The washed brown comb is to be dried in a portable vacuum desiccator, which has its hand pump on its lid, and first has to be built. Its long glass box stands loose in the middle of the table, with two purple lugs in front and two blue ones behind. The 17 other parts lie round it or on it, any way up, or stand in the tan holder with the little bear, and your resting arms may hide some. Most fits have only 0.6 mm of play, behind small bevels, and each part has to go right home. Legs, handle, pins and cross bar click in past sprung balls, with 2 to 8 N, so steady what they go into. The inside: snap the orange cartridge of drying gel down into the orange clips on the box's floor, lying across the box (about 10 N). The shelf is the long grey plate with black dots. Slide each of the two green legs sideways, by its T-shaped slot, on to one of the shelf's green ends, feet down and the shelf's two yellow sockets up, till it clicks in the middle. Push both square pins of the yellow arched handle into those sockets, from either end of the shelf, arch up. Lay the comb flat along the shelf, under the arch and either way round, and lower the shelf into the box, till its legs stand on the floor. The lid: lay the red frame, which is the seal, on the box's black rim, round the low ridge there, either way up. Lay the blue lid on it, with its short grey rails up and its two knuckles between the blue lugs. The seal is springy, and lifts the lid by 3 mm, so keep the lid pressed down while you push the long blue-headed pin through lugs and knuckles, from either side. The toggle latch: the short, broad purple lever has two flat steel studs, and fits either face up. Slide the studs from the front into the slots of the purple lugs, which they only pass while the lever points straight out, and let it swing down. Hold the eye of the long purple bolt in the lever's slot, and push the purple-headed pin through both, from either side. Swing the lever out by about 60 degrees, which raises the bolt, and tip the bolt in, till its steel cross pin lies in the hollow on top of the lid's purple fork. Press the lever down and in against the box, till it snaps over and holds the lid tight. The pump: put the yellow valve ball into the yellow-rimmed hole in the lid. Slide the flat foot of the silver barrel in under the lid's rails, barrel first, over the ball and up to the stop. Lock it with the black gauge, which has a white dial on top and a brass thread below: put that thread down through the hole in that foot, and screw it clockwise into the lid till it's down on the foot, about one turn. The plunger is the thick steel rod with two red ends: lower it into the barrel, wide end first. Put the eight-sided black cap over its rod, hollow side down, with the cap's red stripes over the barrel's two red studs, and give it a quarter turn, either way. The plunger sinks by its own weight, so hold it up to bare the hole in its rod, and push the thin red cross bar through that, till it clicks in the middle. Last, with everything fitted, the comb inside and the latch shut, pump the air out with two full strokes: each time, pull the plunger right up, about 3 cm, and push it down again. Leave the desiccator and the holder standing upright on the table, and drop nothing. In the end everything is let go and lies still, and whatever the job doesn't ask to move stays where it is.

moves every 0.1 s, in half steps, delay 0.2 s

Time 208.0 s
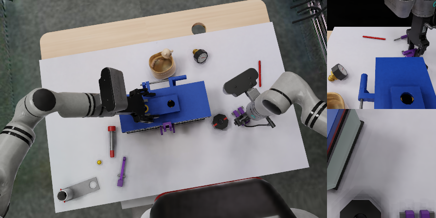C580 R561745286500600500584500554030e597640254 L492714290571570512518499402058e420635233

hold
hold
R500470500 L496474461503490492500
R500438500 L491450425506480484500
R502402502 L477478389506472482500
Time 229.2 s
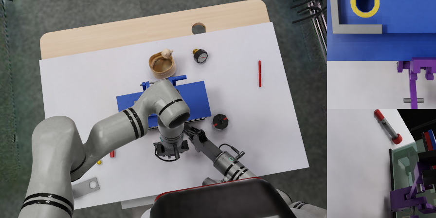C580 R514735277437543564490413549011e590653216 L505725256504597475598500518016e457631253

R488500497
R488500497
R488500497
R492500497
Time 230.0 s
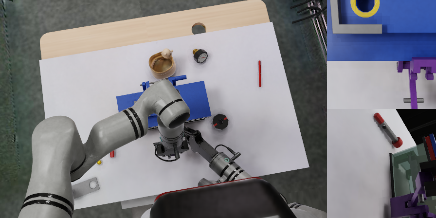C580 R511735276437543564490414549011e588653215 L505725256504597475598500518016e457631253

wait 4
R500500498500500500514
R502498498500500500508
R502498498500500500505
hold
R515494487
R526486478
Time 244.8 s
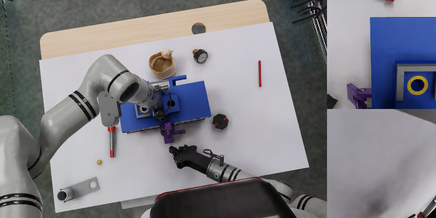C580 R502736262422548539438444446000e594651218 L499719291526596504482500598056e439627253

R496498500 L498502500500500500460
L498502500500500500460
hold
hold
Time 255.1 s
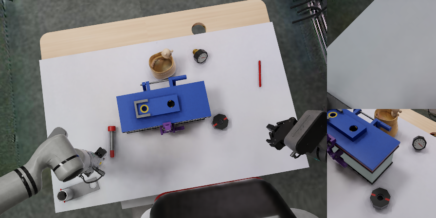C580 R568707274465586536563493577000e601639192 L449741251501600500558500582028e411631225

L500514496
L500512498
L500510498
L500510498e505512490
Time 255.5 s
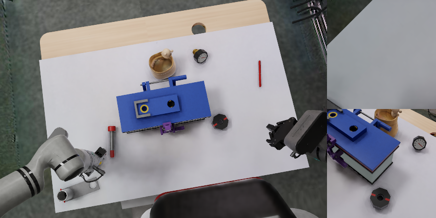C580 R568707274465586536563493577000e601639192 L448744251501600500558500582028e412632225

L500508498500500500493e505512488
L500504498500500500493
L498504498500500502475
L498504500500500502479
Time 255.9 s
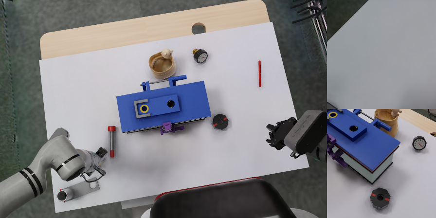C580 R568707274465586536563493577000e601639192 L449745251501600500558500581023e413634224

L500502498500500500488
L500502498500500500488
L500502498500500500488
hold
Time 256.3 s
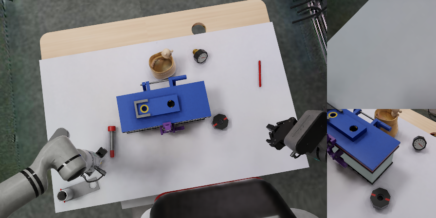C580 R568707274465586536563493577000e601639192 L448746251500600500558500581013e413634224

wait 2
L500470498
L500438498
L492402503
L490380501
L497376512500504502490
L504380518500506502490
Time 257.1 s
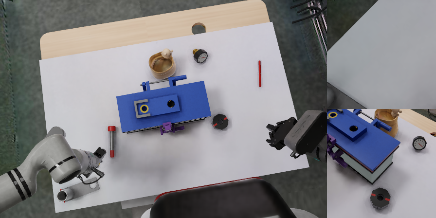C580 R568707274465586536563493577000e601639192 L450730250501600500558499581013e409628225

L537416552502518502490e518472560
L565454577500530502490e554496586
L594480589500534498490
L596492592500536498490
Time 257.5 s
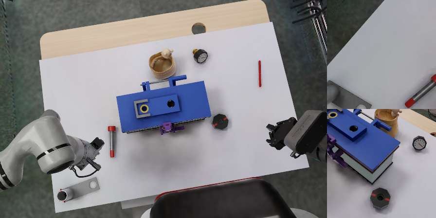C580 R568707274465586536563493577000e601639192 L454710258499600500566501576013e409618234

L598496590500536498490
L600498590500534498490
L593516581500530498490
L584536570500528498490
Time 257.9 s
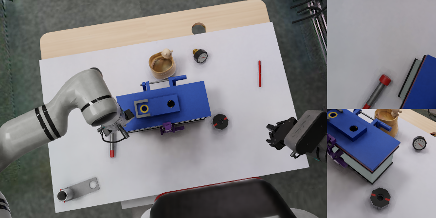C580 R568707274465586536563493577000e601639192 L472709277500600500583500556013e426618251

L549526535500516498490
L522506506
hold
hold
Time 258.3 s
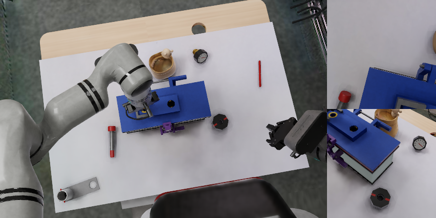C580 R568707274465586536563493577000e601639192 L485713288501600500591499542013e443619258

hold
L498504500
L498508500
L500510498
L500512498
L500512500
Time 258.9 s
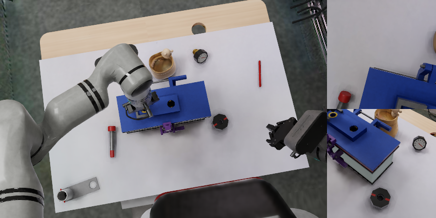C580 R568707274465586536563493577000e601639192 L485714288501600500591499542013e443619258

L498510500
L498508500
L498508500
L500508500
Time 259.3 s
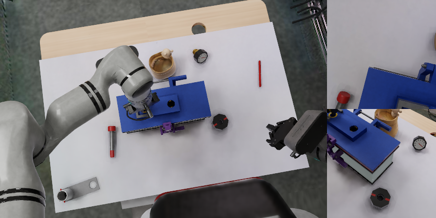C580 R568707274465586536563493577000e601639192 L485716288501600500591499542013e443620258

L500506500
L498506500
L498506500
L498506500
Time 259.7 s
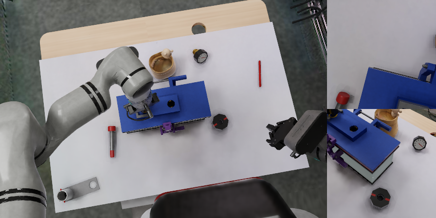C580 R568707274465586536563493577000e601639192 L485717288501600500591499542013e444621258

L500506500
L498506500
hold
hold
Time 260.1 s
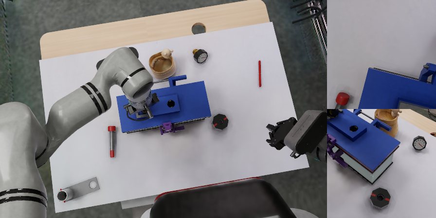C580 R568707274465586536563493577000e601639191 L485718288501600500591499543013e444621258

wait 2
R489498529535508491500 L500500500500500500514
R476496558572518483500 L500498500500500500505
R476494562582528486500
R490494563580532484500e497470470
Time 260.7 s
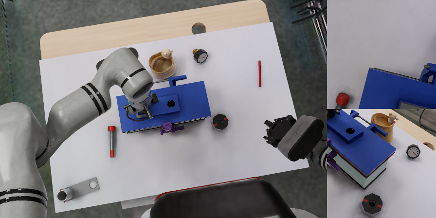C580 R566706279469580552562475574000e595638186 L485718288501600500591499542017e444621257

R497496552575504475500 L500470500
R496496542574476459500e645526600 L500440500
R510494517547442450500e668490609 L470450477501480492500
R512488497515418449500e674440609 L437474448499460486500
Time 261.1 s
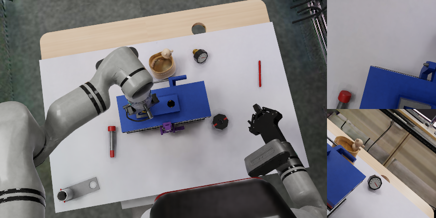C580 R561706290482549585564440548000e591633180 L485714288501600500591499542018e441620257

R526496482487420452500 L403500424498448484500
R521506470474424453500 L399510420500442480500
R520504484485456470500 L396518414498440480500
R516498500497486490500e521472534 L396518414498440480500
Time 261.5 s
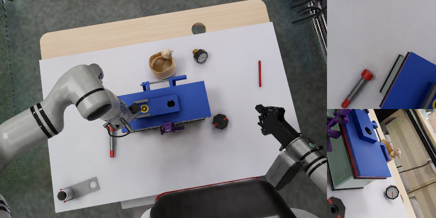C580 R562706288454554571512425565000e620624200 L473710276512599502574490567018e421620245

L396516412494440477528e421496318
L396516410492440477528e449482318
L401518404486440475518
L403516404484442474500
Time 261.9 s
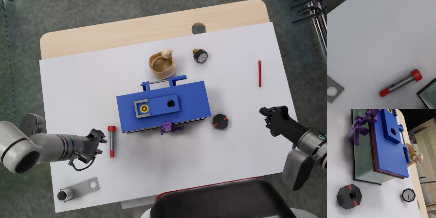C580 R564706287450561562497427569000e628616210 L454713259527596508538482591034e401620213

L400514410482440474500
L404514408483442472500
L406512411483442472500
L412512409483442470500
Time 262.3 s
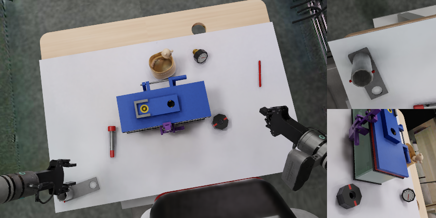C580 R564706287450561562497427569000e628616210 L433716240541590512497488599045e399614187

L455506449490464481500
L495500489497488494500
L505496511
L499498506
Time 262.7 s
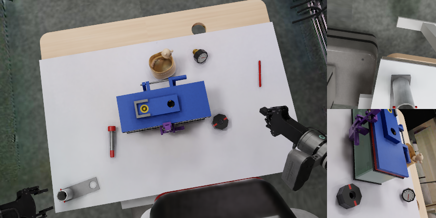C580 R564706287450561562497427569000e628616210 L419718226550585517466501594045e402615178

L500498504
L500498504
hold
hold
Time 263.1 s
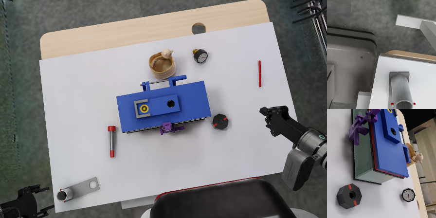C580 R564706287450561562497427569000e628616210 L420718226550585518466500594045e402616178

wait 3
L502530498
L504560496500500502500
L513554495
L514548499498500502500
L510550497
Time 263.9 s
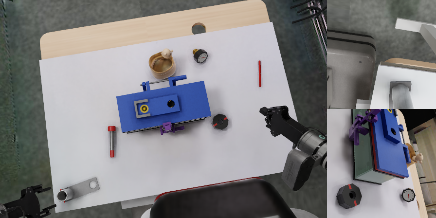C580 R564706287450561562497427569000e628616210 L419725226549585518466500594045e403620180

L512546497
L510532499
L514524503
L514522503
